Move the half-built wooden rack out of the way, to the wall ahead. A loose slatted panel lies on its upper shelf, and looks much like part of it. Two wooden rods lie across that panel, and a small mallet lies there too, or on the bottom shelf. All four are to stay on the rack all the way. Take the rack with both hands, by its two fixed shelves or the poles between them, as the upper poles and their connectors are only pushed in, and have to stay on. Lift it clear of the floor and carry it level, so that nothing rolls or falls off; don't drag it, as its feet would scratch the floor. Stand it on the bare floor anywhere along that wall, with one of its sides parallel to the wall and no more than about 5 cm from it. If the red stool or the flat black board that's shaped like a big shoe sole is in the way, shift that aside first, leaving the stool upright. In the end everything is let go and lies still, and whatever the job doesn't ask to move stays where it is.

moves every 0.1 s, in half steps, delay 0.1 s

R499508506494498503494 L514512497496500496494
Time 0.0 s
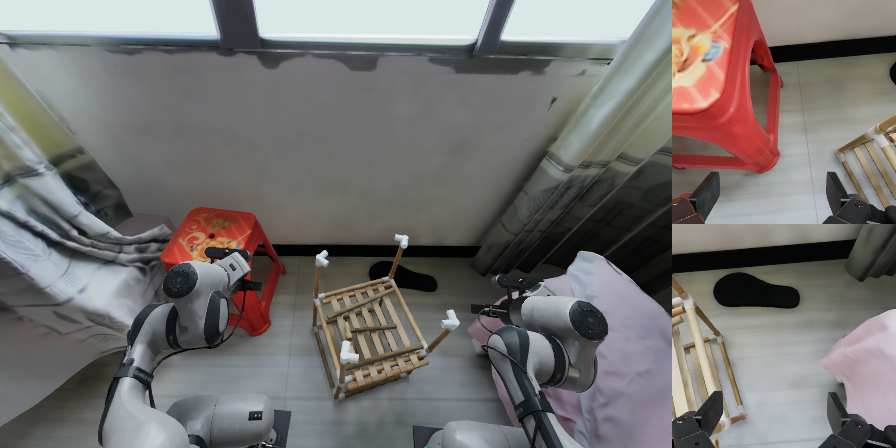C549 R623701341504589546600501490089e595651194 L431701360505588547599500490088e437650209

R495518513488496505494 L526522495493498495494
R490530523481492512488 L546536493489496489489
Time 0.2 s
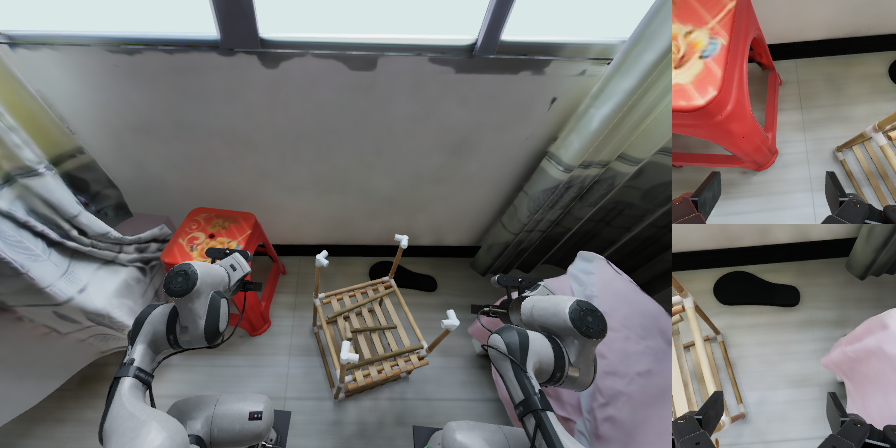C549 R623703342503590544600501491085e596649195 L432702360506589546599498490085e437650210

R487534529479490514494 L554540493487494487494
R488530525481490512495 L549538491487496489495
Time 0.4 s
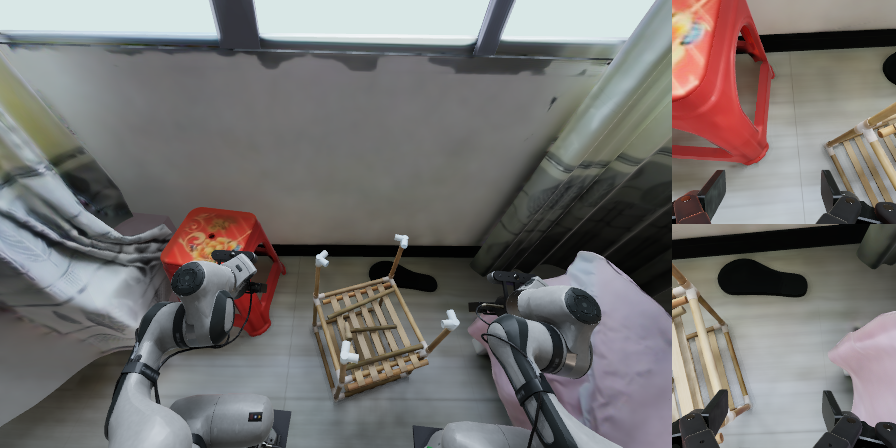C549 R621706344498593538600505494079e599644201 L437706359509590542599494492078e436648211

R484530524483490512494 L549534491489496491494
R480534522482490516494 L555536488487496489494
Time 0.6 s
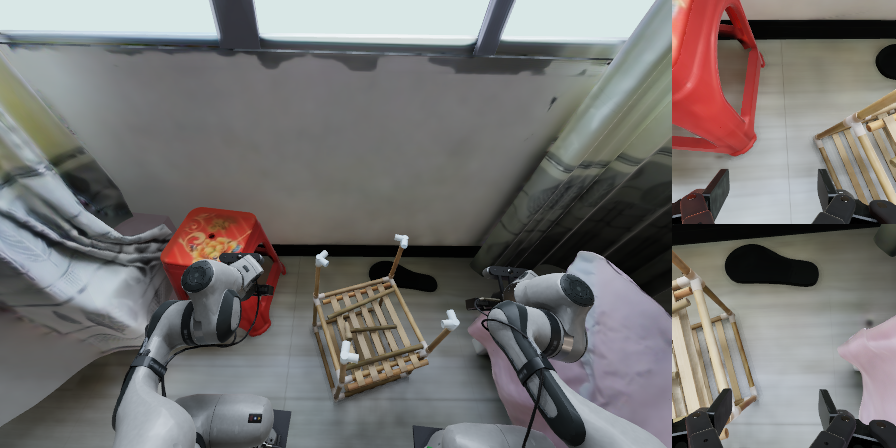C549 R620709347493595531600508497076e602638208 L442710358512592538599490494075e435647213

R483538526482490516495 L555538488487496489500
R481538530484490516494 L553536491485494489494
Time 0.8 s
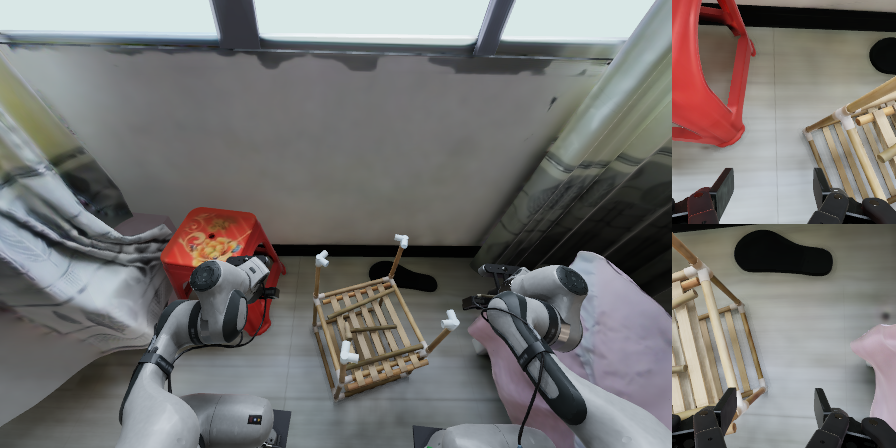C549 R618713349487596525599514499070e605634215 L448714356515593533599486496069e434645214

R475538527484488518494 L555538488485492489494
R474538523484488518495 L557538486487494489500
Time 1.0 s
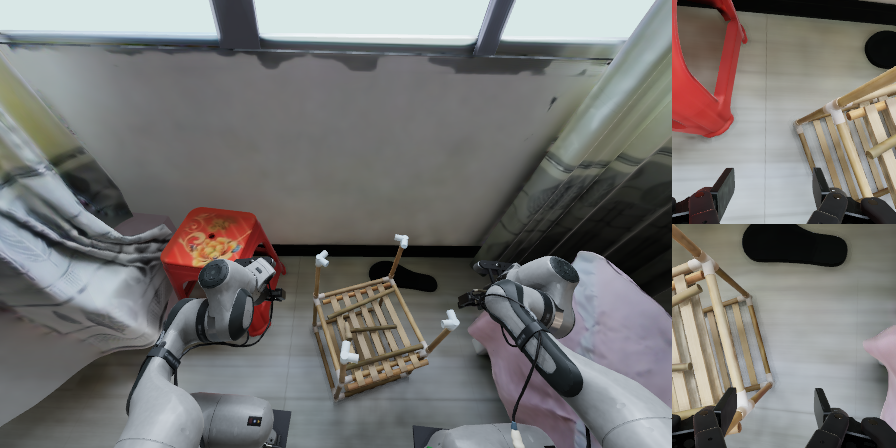C549 R616718351481596518598519502067e608630223 L453718355518594529598482499066e432643217

R474542525486488518494 L557536486487494491494
R468544525486488520494 L557536486485494491494
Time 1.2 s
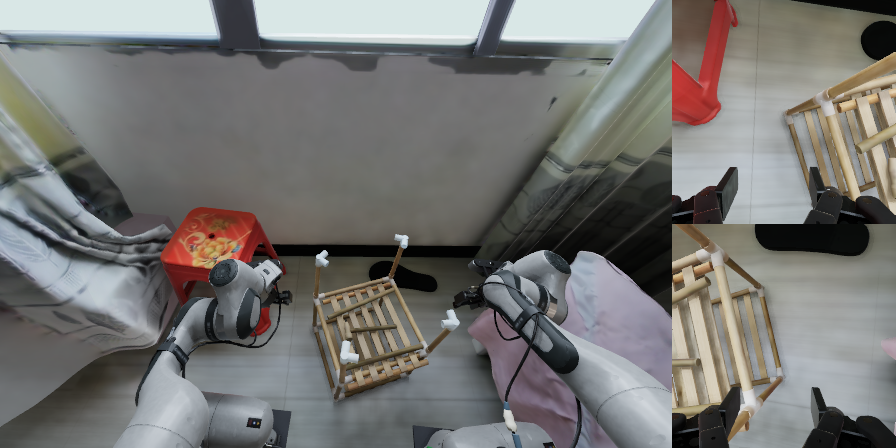C549 R613722354474596512597525505064e610627231 L459722353520595524598479502063e432640220

R468542523488490519495 L555536486485494491500
R468542525488490519495 L553536491487492491495
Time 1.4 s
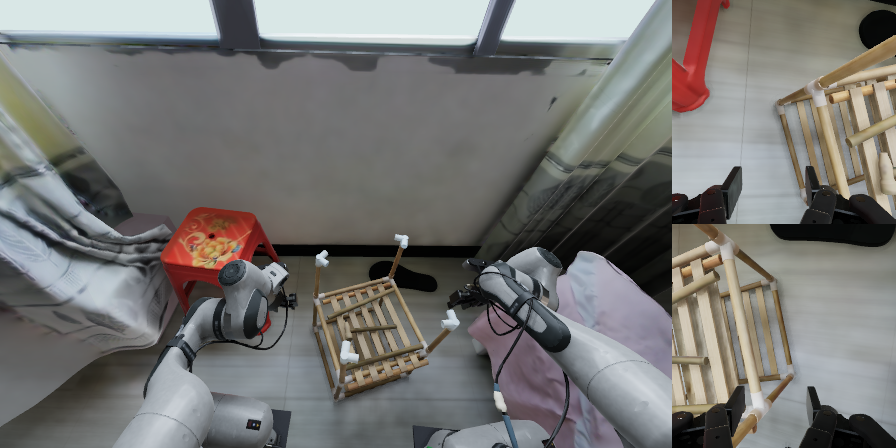C549 R610727356467594506594532508058e611625240 L465726351523596519597476506057e431638223

R462544524490488521494 L555538486487492491494
R464546522492488521495 L555538486487494493495
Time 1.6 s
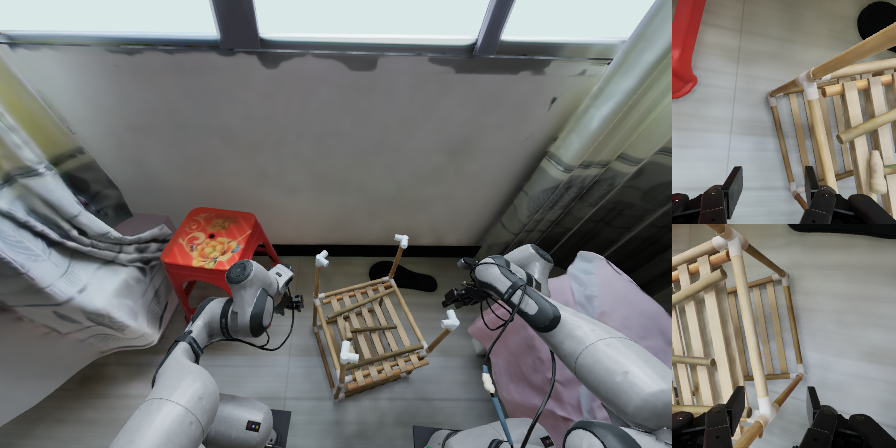C549 R606731358461592501592539510054e611624248 L470730350525596515596473510054e430635227

R464546522494490523500 L555538486485492493500e513474545
R460544518494490525500 L555538486485492493500e515474549
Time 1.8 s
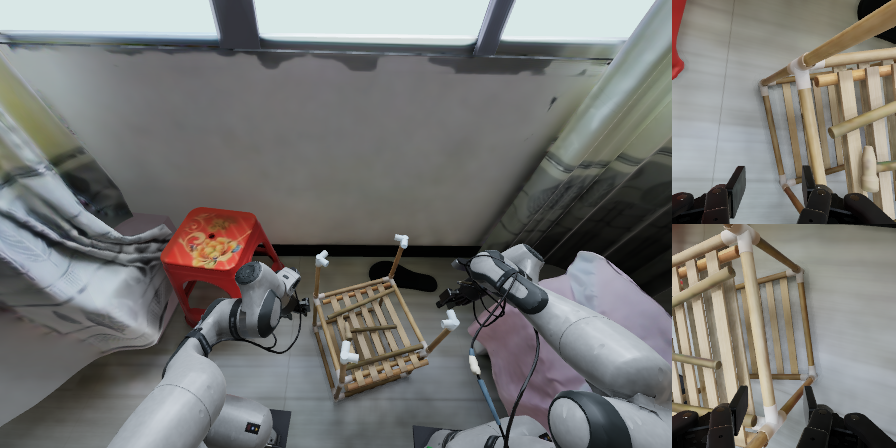C549 R602736360454589497588546512052e610623257 L475734348527596510595472513051e430633231

R461544516494490523500 L553538487485492493500
R463546516496490522500 L547538491487492493500
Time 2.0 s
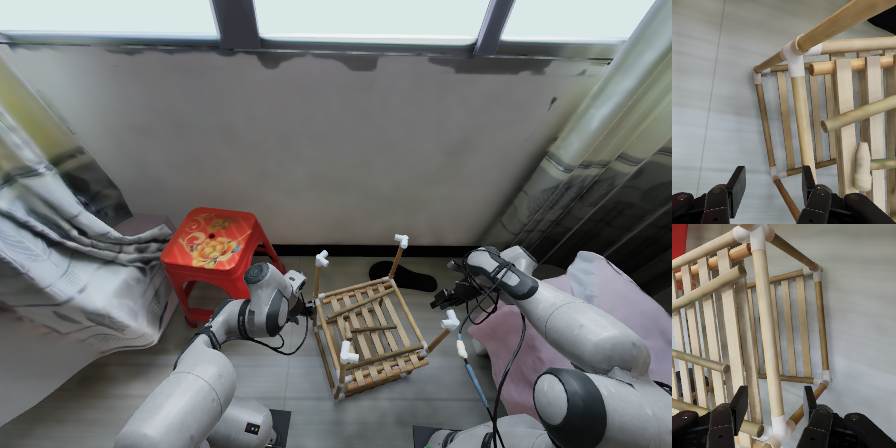C549 R598741361447584493583554514052e608623265 L481738346529596506594470518051e432630236

R465540514500492520500 L543536490487494495500
R473534511500494518500 L539532492490494497500
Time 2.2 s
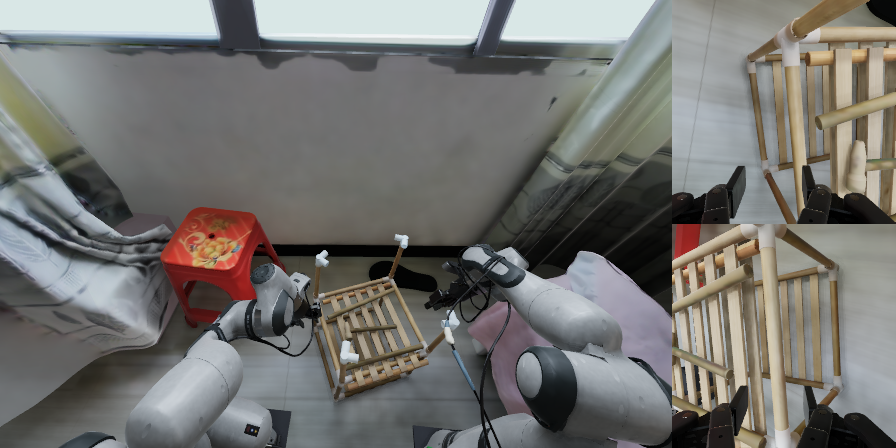C549 R594745363441580490578560517052e606624273 L485742345531595502593469522051e432628241

R477526508499496514500 L534524495492494497500
R483514508499498510500 L520514498496496496500
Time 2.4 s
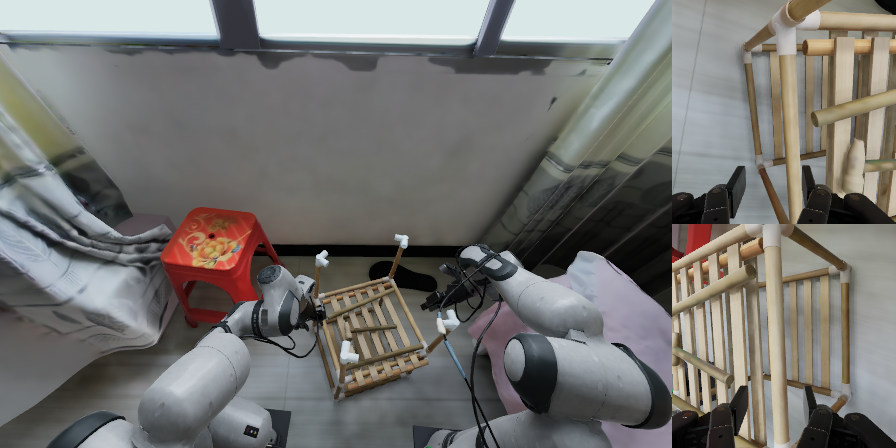C549 R591749363437577489575564518052e604626279 L489746344532595498592470525051e433626245

R488514505501498508500 L516512496496498498500
R488512503501496508500 L514512497496498498500
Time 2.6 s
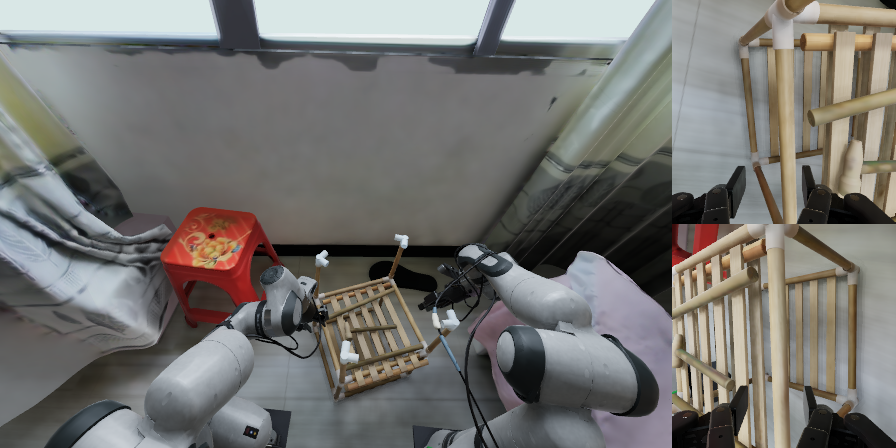C549 R590751364434575488572566519052e603627282 L491747343533594497591469526051e434626248

R488514503501498508500 L516512496
R490514505501498506500 L514510499498498498500
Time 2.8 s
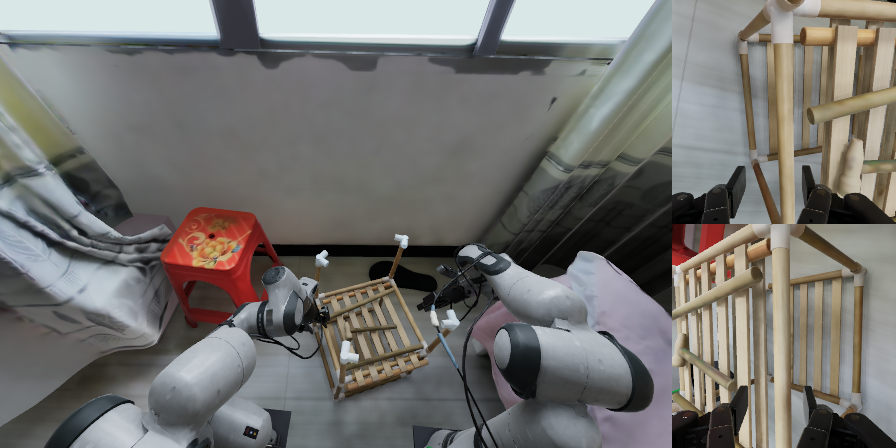C549 R589752364433573488570568520052e602627284 L492748343533594496591469527051e434625249

R490510503501498506500 L514508499498498498500
R492510503499498506500 L512510499496496498500
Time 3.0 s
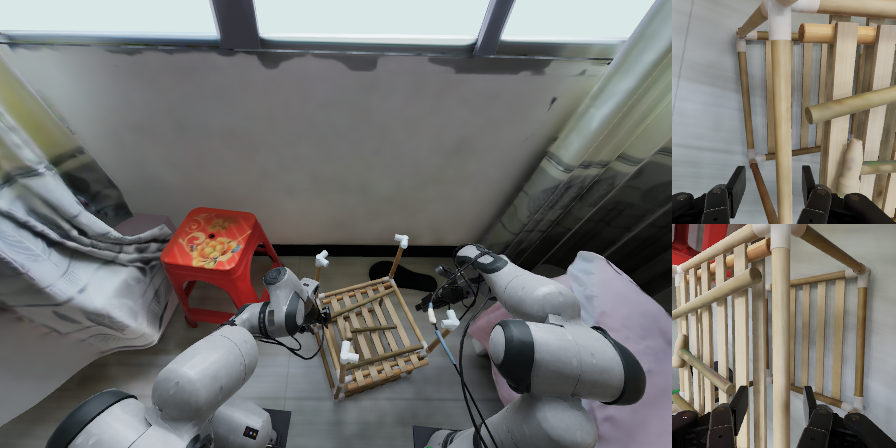C549 R588753364432572488569569520052e602628286 L493749342533594495591469528051e435625250

R492512503499498506500 L512512499
R494508503 L510508499
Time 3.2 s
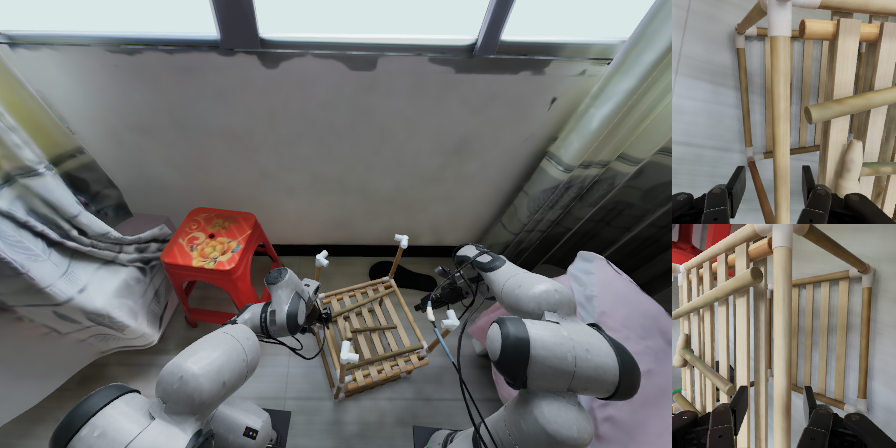C549 R587754364430570487567571520052e601629288 L494750342534594494590469530051e435624252

R498502502 L506502501
L502500502
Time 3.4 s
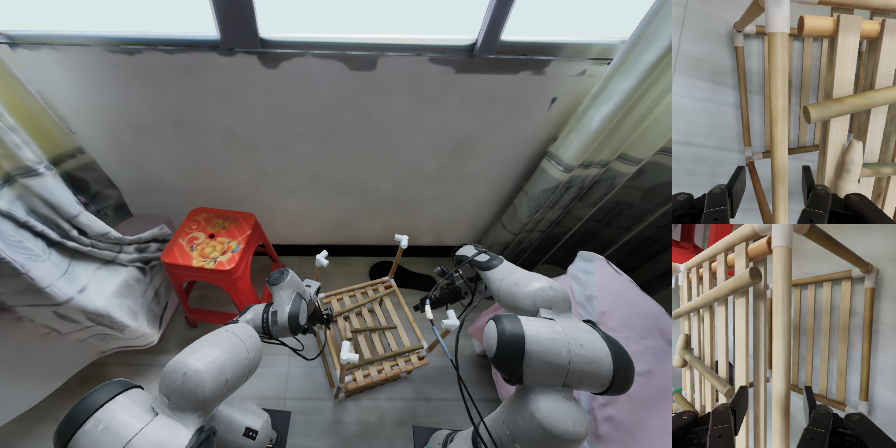C549 R586755365430570486567572521052e601629289 L495751342534594494590469530051e435624253

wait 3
R490510499 L506514499
R479522496 L512528499
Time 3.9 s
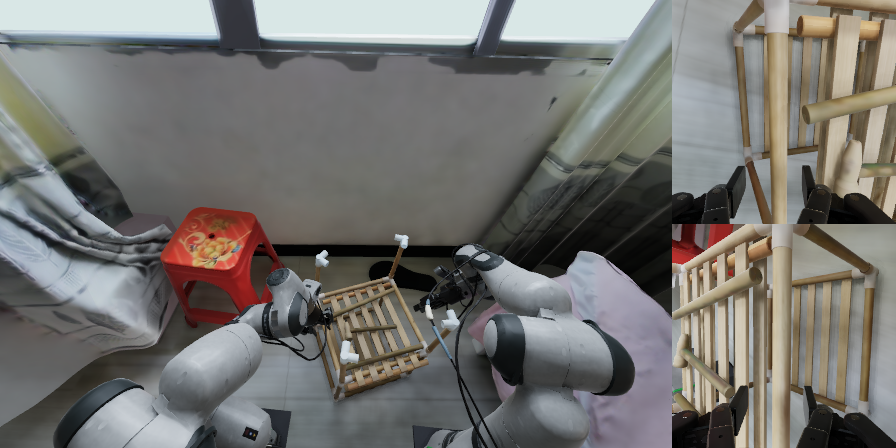C549 R586755365429569486566572521052e601629289 L495751342534594494590469530051e436624254

R471534493 L518542498
R473534495 L516540498
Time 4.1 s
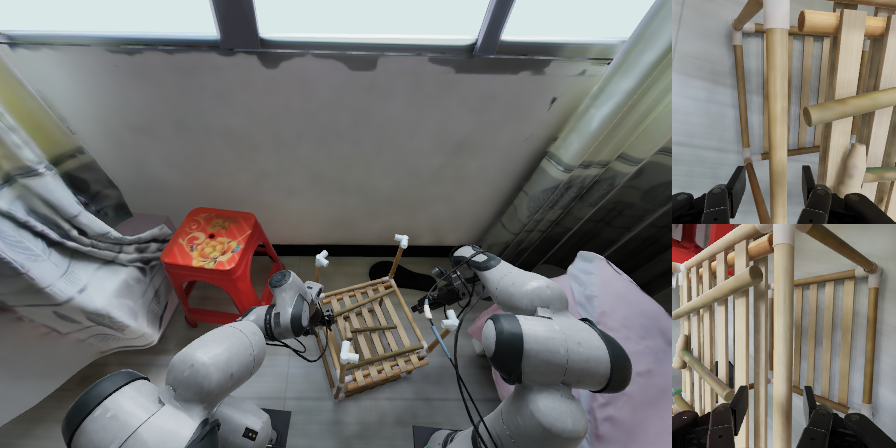C549 R584757364429569486566572521052e600630290 L497755341534594494590469530051e437623257

R478526496502502500500 L514532499498500500500
R484520498 L512524499
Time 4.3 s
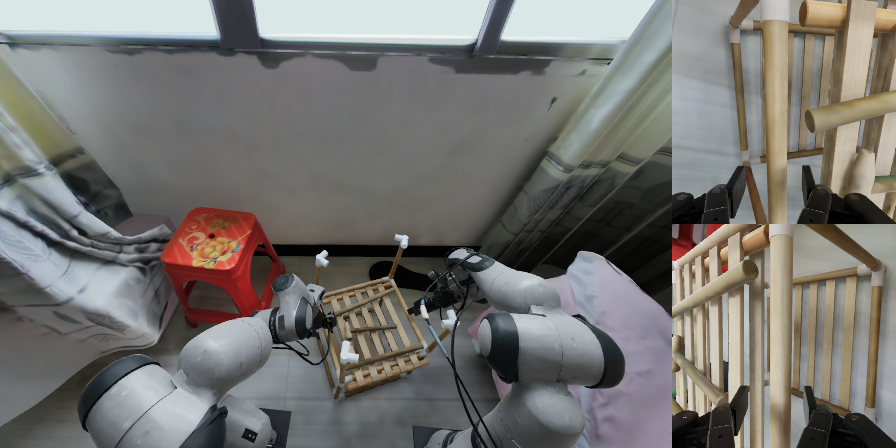C549 R581760364429569486566572521052e599630291 L498759341534594494590470530051e438623262

R485518495 L510518501
R488516499 L508516501
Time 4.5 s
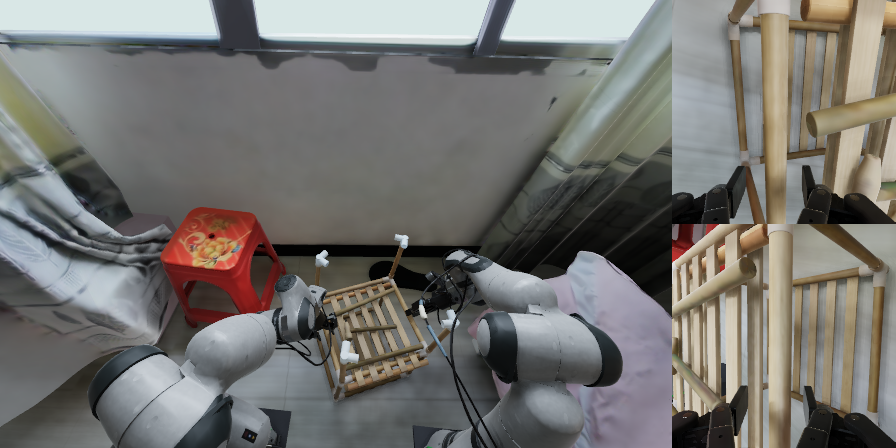C549 R579762363429569487566572521052e599631292 L499761341534594493590470531051e439623265

R490514499 L506514499
R492512499 L506514499
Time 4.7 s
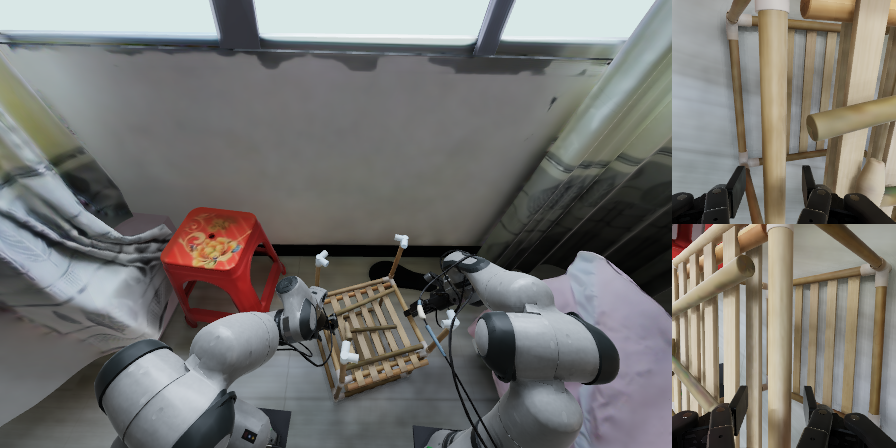C549 R578763363429569487566572521052e598631292 L500763341534594493590470531051e440623267

R490512499 L506514499
R490512499 L506514499
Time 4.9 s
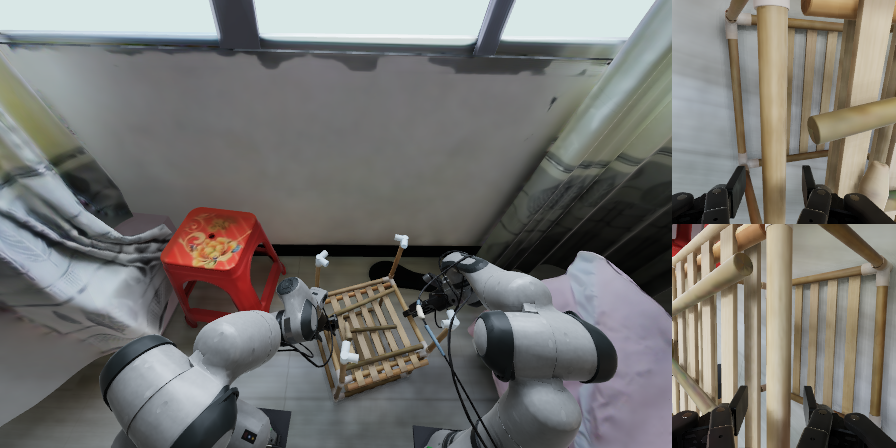C549 R577764363429569487566572521052e598631293 L500764341534594493590470531051e441622268

R492512499 L506510499
R498506498502500500460 L504504500500500500460
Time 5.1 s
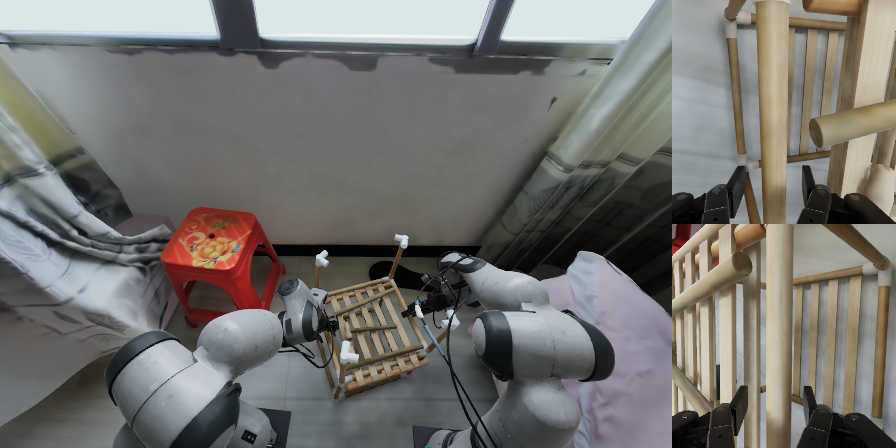C549 R576765363429569487566572521052e598631293 L501765341534594493590470531051e441623270

R500502500502500500460 L502500500500500500460
R500502500500500500460 L500498500500500500460
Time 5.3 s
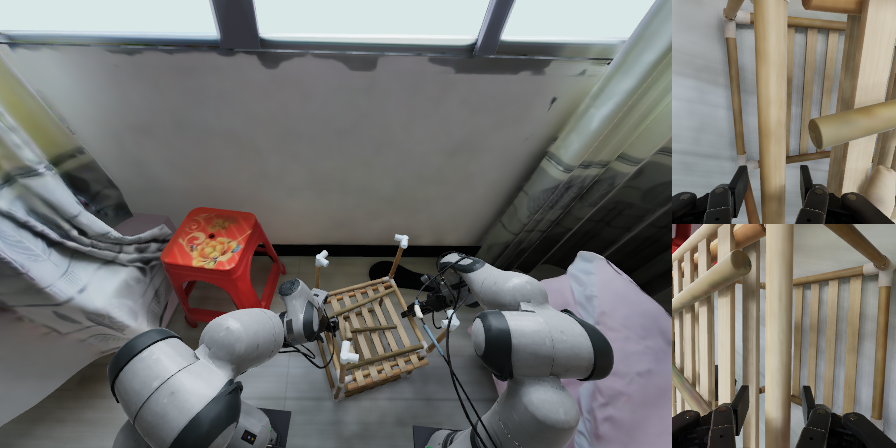C549 R576765363429569487566572521045e597631293 L501766341534594493590470531043e442623270

R500500500500500500460 L500500500500500500461
R500500500500500500471 L500500500500500500470
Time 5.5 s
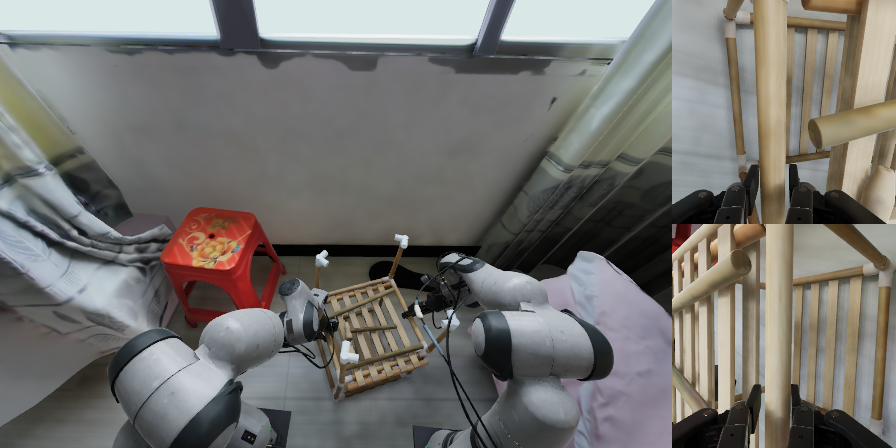C549 R576766363429569487566572521025e597631293 L501766341534594493590470531025e442623270

R498498498500500500478 L500498500500500500479
R498496498500500500478 L500498500500500500480
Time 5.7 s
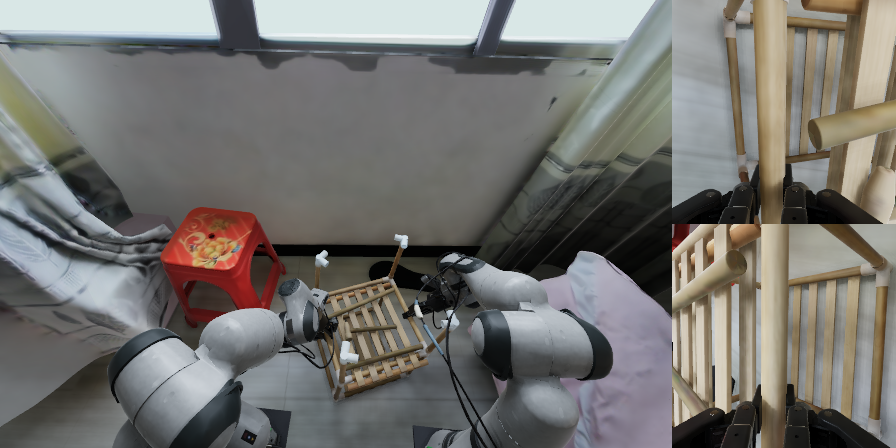C549 R576766363429569487566572521021e597631293 L501766341533594493590470531020e442623270

R498496498500500500478 L500498500500500500480
R498498498
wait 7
R498488500 L502490502
R498478500 L502480502
R498464500 L502466502
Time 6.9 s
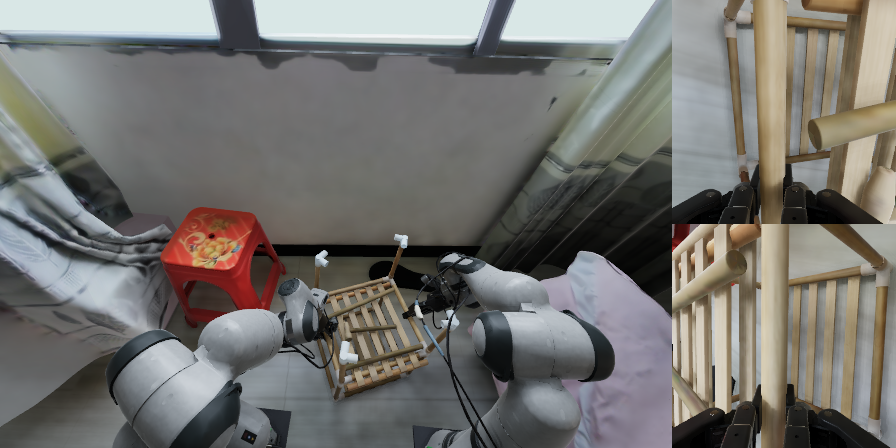C549 R576765363429570487567572521021e598631292 L501765341533594493590470531020e441623269

R500460498 L502458500
R498466498 L502466500
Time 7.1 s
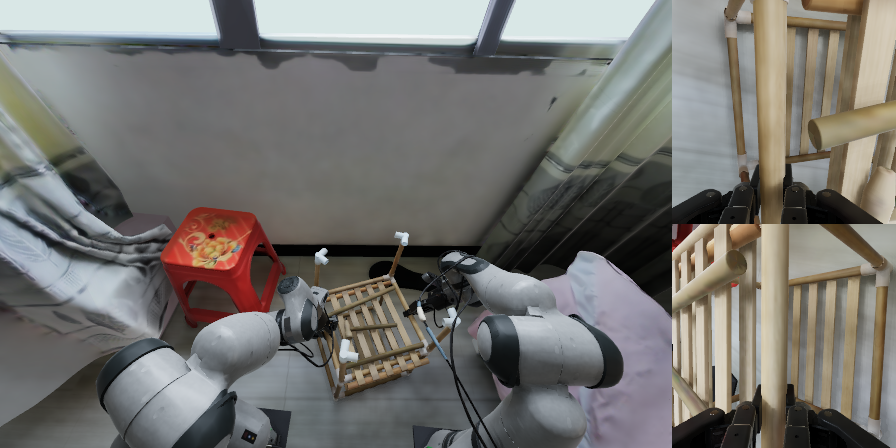C549 R576761363429570488567571521021e599630290 L501761341533594493590470531020e440623265

R498476498 L502474500
R500490500 L502490502
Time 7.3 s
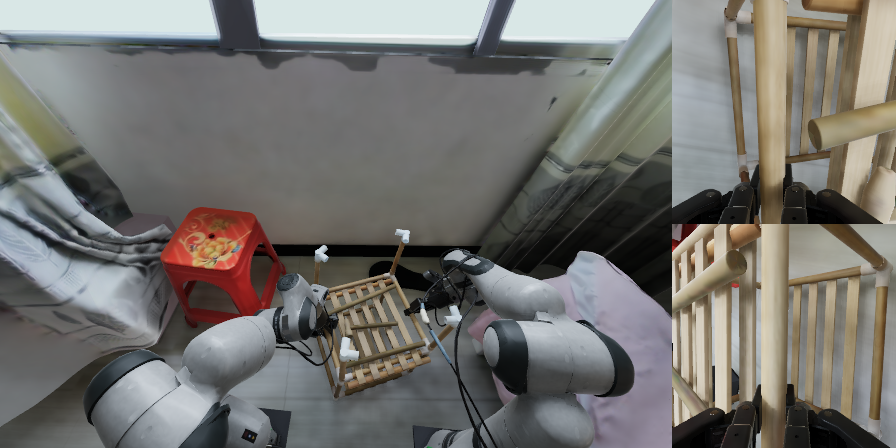C549 R576758363429570488567571521021e600628287 L501758341533594493590470531020e438623262

L502496502
hold
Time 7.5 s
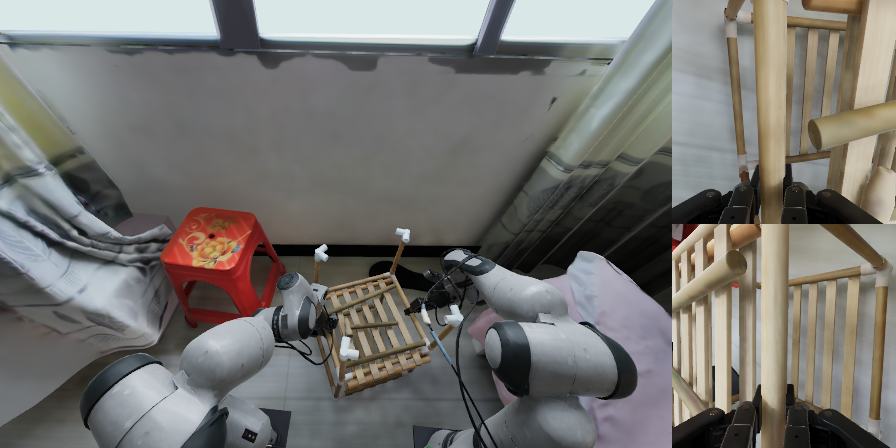C549 R576757363429570488567572521021e600628286 L501757341533594493590470531020e438623261

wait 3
R496500504 L499500506
R493500507 L495500511
R484500516 L484500522502502498490
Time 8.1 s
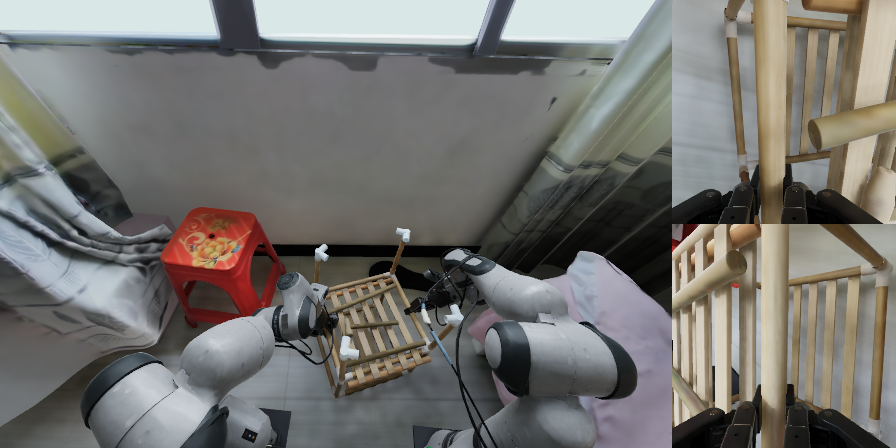C549 R576757363429570487567571521021e600628286 L501757341533594493590470531020e438623261

R476502523498502502490 L477500530
R469502533500504502490 L470500543500504500490
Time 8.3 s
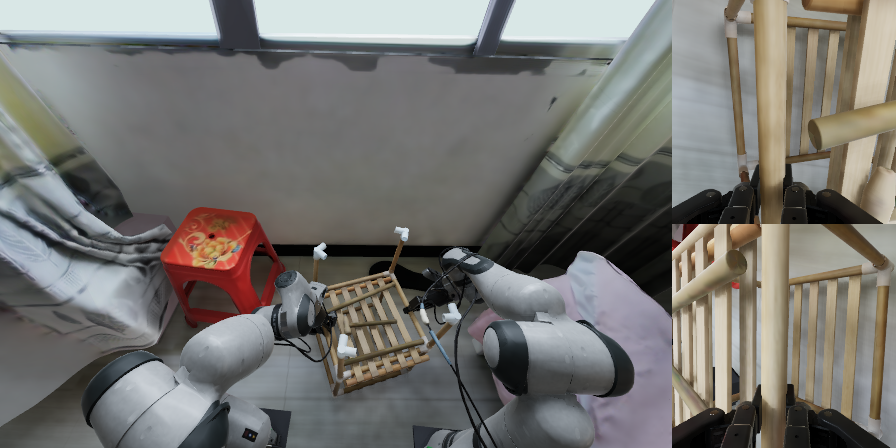C549 R574756365429569487567572521021e599629287 L499757343534594493590470530020e439623263

R468504539500506500490 L469500549498506500490
R464502546500506500490 L464498558498506500490
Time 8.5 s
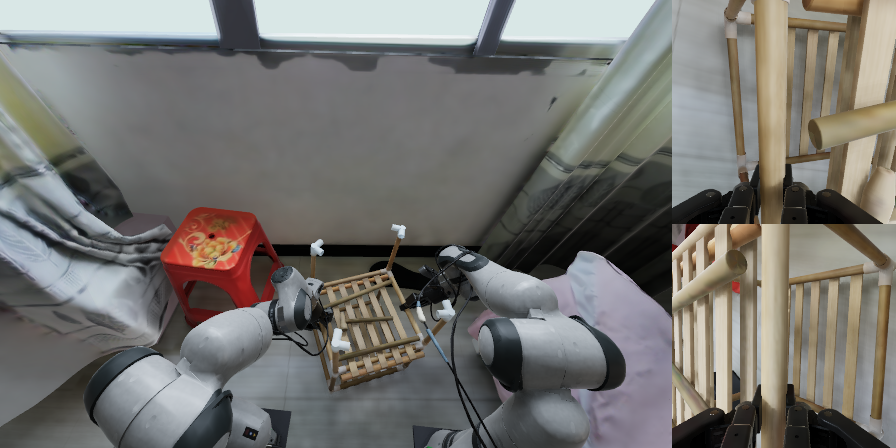C549 R571757368429569488566572520021e598629289 L495757348534594493591470529020e439623266

R461502548500506500490 L462500558498506500490
R471504535 L474500541
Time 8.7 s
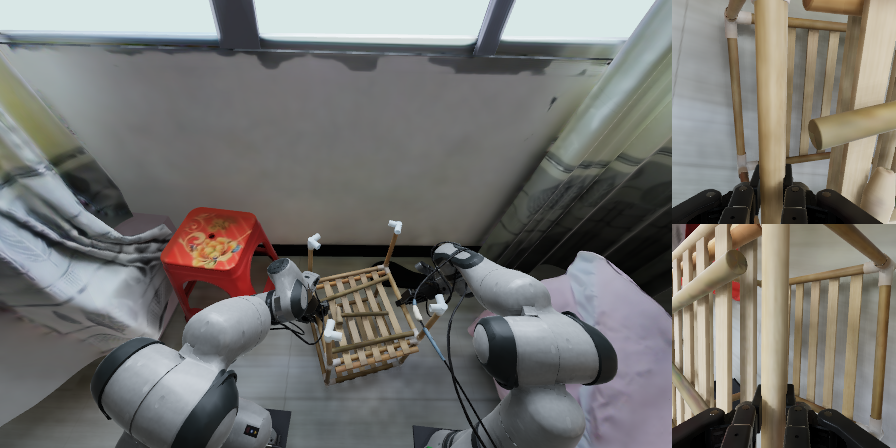C549 R568756372428569490567572518021e596630291 L491757354534594492591470527020e440622271

R475502535500504500490 L478500540500504498490
R472500541502504500490 L475500547500504498490
